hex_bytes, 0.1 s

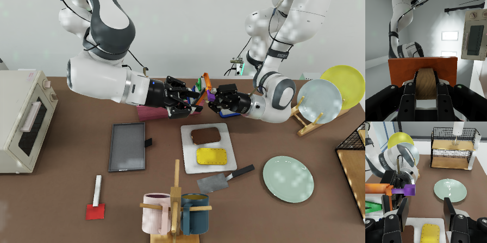R 57 556 480, 92 38 12, 12 1 -99, 50. L 93 633 581, -92 -38 -7, -38 93 -6, 25. Camera 894, 2 81 59, 100 -3 0

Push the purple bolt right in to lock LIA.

80281D81C8008008006ED800800800800800800FF4
